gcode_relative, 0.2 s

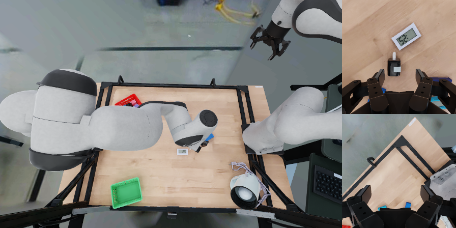R 296 -375 397, 0 0 -100, -70 -71 0, 85. L -29 -100 81, 1 3 -100, 53 85 3, 56. Camera -258 30 930, 41 -1 -91, 2 -100 2

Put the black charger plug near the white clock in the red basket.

T2 G91 G1 X0.0 Y0.0 Z0.0 A-0.1 B-0.1 C0.0 S55.9
